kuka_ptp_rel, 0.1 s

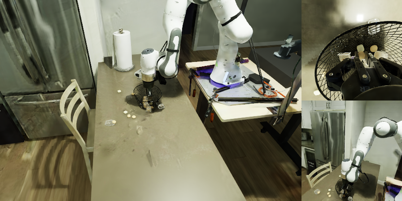R joints 0 38 3 -130 -5 167 8, 506 38 40, 0 1 -100, -2 100 1, 23. Camera 658 1011 823, -13 -77 -62, -99 17 0

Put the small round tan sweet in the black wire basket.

GRIP(0.3)
